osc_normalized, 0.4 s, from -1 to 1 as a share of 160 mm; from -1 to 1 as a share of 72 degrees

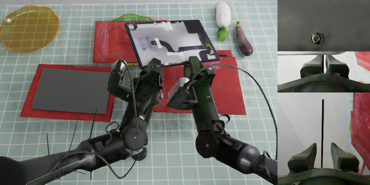R 357 -123 248, 99 15 -3, -6 24 -97, 32. L 339 -27 278, 95 -28 -15, -7 27 -96, 5. Camera -8 1 813, 45 2 -89, 1 -100 -2

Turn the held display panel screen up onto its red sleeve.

[0.023, 0.006, -0.008, -0.001, 0.003, -0.001, 1.00, 0.000, 0.000, 0.000, 0.000, 0.000, 0.000, 1.00]
